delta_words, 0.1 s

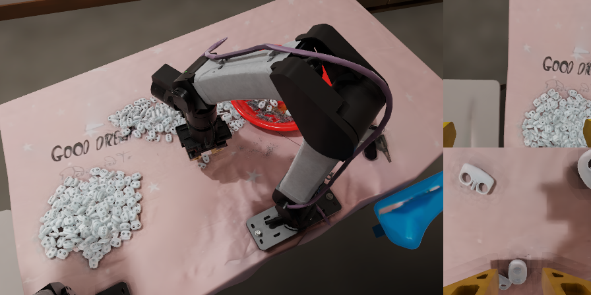R -37 676 350, 0 100 -1, 93 0 38, 29. L -422 394 239, -21 87 44, 90 0 44, 94. Camera 699, 0 88 47, 100 0 0

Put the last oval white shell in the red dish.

R down 1 near 2 tipaway 0 open 1 L right 0
